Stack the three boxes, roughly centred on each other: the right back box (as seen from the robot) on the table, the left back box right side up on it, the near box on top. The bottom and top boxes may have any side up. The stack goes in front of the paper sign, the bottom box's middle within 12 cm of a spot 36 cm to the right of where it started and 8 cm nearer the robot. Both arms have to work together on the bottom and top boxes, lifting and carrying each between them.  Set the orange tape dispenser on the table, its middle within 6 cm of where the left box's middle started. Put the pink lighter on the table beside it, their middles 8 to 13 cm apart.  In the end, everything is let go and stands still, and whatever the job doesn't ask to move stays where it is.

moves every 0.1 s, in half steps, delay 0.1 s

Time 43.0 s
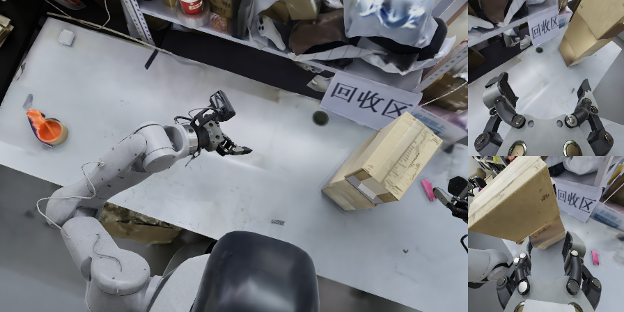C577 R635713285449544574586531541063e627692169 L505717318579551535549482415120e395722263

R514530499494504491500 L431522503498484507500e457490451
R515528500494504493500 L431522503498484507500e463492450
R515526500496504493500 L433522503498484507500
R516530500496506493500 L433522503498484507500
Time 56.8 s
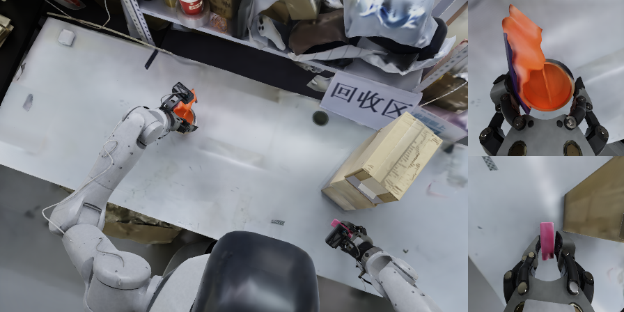C577 R589784259468577555557469576027e626682167 L458783348533586539575501434102e397729257

R436498524500494500490 L571514505502520500490
R433496529502494500490 L573520504500522498490
R441494529502494500490 L561518505500518498490
R440494532502494500490 L553520505500516500490
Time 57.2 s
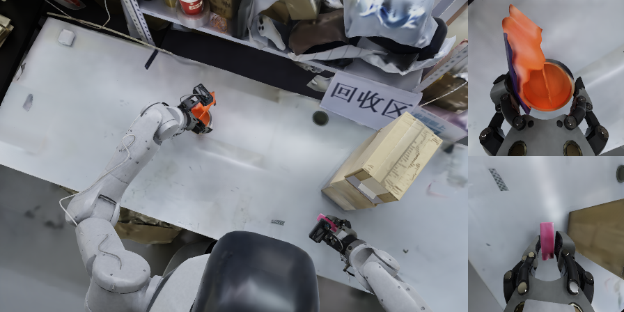C577 R578785264468578553553468579027e626693168 L472787349539586533564501423102e405732263

R436494539502494500490 L547526505500518500490
R442494531502494501490 L537520501500514498490
R443492535502496501490 L519518501500508498490
R440496540500496500490 L513522501500508500490
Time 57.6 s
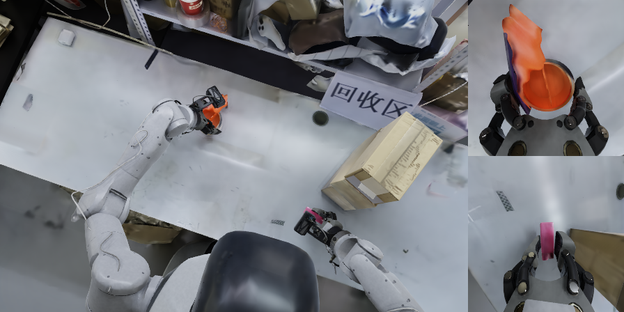C577 R567785269467579552549468581027e625708171 L479791350542586529555501417102e411733266

R445494537 L510520499
R448494538502496501490e470578528 L508514500
R444500541500496500490e460586539 L504512501
R448496538 L504510499
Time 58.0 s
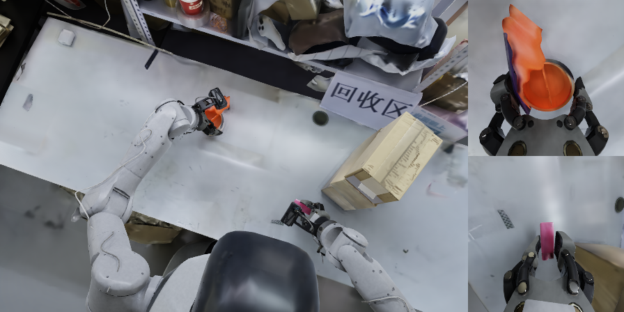C577 R557785276468580550547467582027e620723177 L480794350543586528553501415102e413733267

R448494540500496502490 L504510499
R445498545498496499490 L504510499
R450494539 L503508497
R450494539499496502490 L503506497500500500520
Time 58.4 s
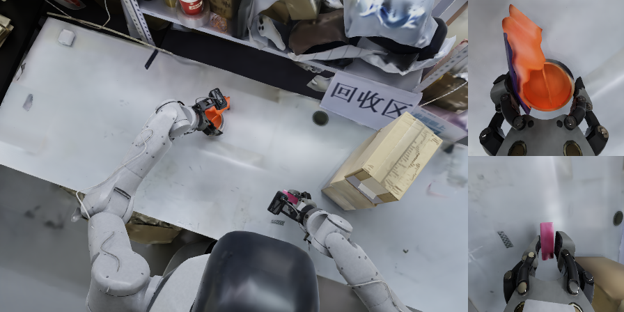C577 R548786284467581549545468583027e613735186 L481796351543586528553501415102e414734267

R450500546 L503506497500500500520
R453496541500496502490 L503504495500500498516
R452496539499494502490 L503502497
R450500548 L501500498
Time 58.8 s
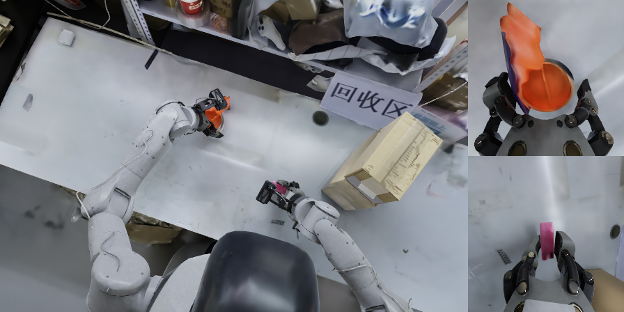C577 R539786292466582547543470585027e605741196 L481796350543586528553501415120e414734267

R456496540499496502490e456524546
R456496540497496503490e454520547 L498482499
R453498549497498503490 L493468496
R457496542 L491470498
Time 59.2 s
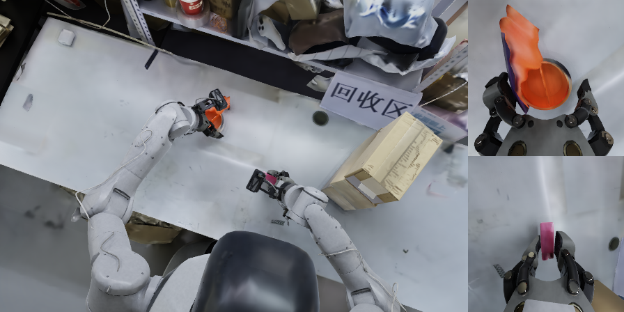C577 R530786301464582544542472587027e597745206 L481794350544586528553500415120e413734266

R460496537497496503490 L486458495
R459500541494496501490 L482440492
R457496544497496503490 L479434497
R457496542497494503490 L472438495
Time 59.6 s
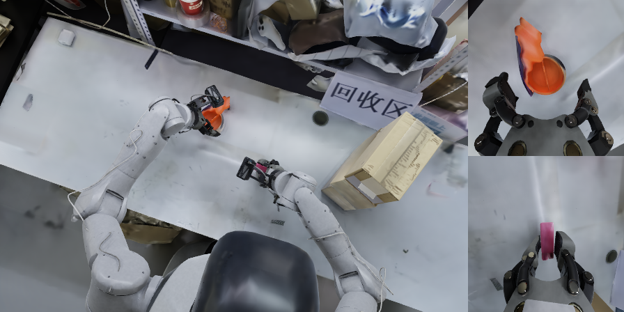C577 R522787309462583540540475588027e589746216 L478784348544586528553500415120e409732266

R459498543497494505490 L463440493
R457496544497496505490 L459438494
R474498527 L472462497
R470496528497496505490 L467468498
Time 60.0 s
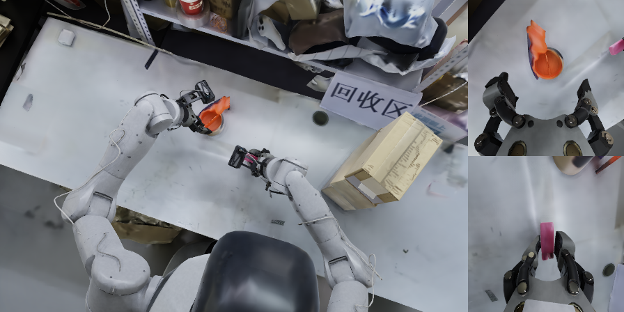C577 R515787317459583537538479590027e582744225 L472772347544585528553500415120e402727265

R464500536495494505490 L453462493e458462496
R461496541497494505490 L446454499e454452497
R474494527 L466470503
R479496522499498502490 L471480501
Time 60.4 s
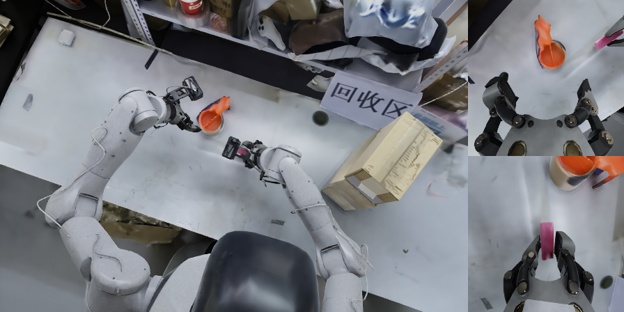C577 R509787323456583534536482592027e576741232 L463765346544585528553500415120e396722264

R479500522497496503490 L469482500
R478498520497496505490 L467484500
R484496517 L475488498e477468498
R487496514499498502490 L479490499e479468499
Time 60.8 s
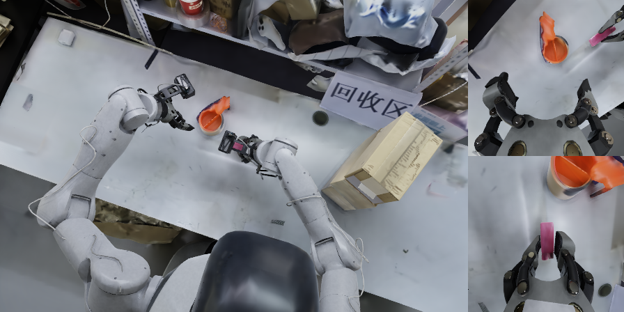C577 R505787327454583531535485593027e572739236 L458761346544585528553500415120e392718262

R488496511 L480492501
R490498509 L486494501
R491498506499498502490 L488494501
R493498506 L488496501
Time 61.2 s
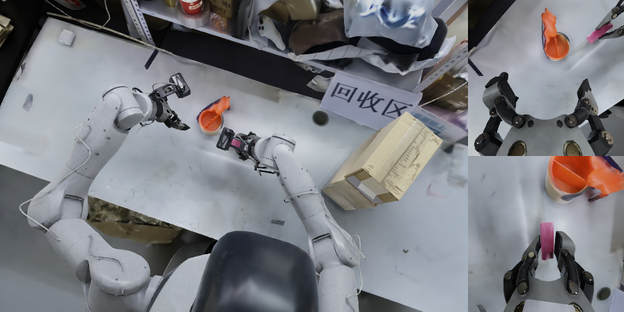C577 R504787329453583530534486593027e570737238 L455760346544585528553501415120e389714262

R494496508 L488496501
R492496508 L488496501e490478501
R493498506e505486511 L490496501e490478501
R497498503e508488508 L492498500
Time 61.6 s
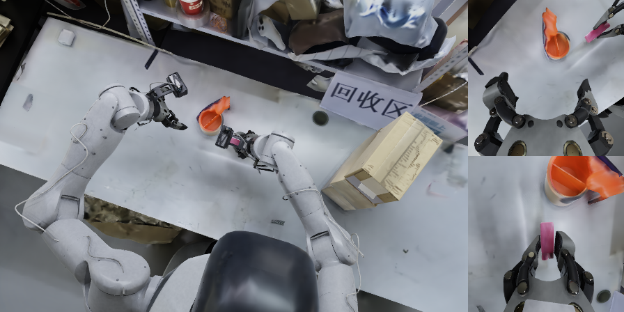C577 R502787330452583529534487593027e569736239 L453759346544585528553500415120e388712261

R505500503
hold
hold
hold
